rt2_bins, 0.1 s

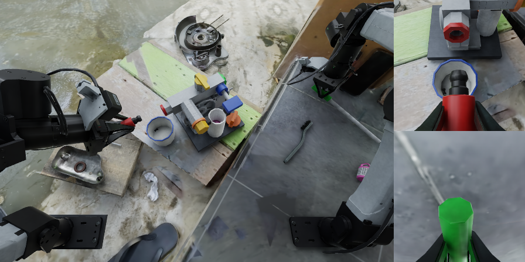R 416 -430 173, -16 -20 -97, 63 -78 6, 18. L 237 165 299, 39 -67 -63, -86 -51 1, 24. Camera 54 0 692, 39 0 -92, 0 -100 0

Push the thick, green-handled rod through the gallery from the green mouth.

0 131 133 141 140 118 111 255 128 128 128 128 128 128 255
